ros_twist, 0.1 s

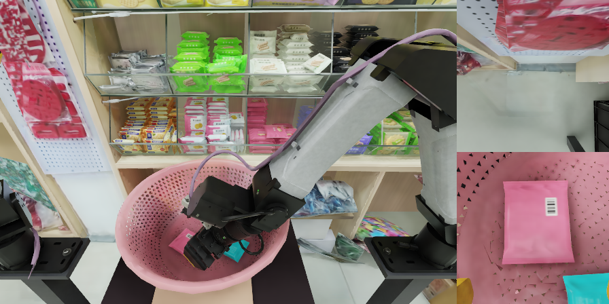R 61 48 -31, 34 50 -80, 83 -56 0, 77. L 271 571 307, 47 1 -88, 1 -100 -1, 94. Camera -246 -7 415, 83 0 -56, 0 -100 -1

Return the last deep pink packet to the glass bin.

right_twist: {linear: {x: 0.012, y: 0.011, z: -0.020}, angular: {x: 0.00, y: 0.00, z: 0.00}}
right_gripper: {position: 0.077}
left_twist: {linear: {x: 0.000, y: 0.000, z: 0.000}, angular: {x: 0.00, y: 0.00, z: 0.00}}
left_gripper: {position: 0.094}
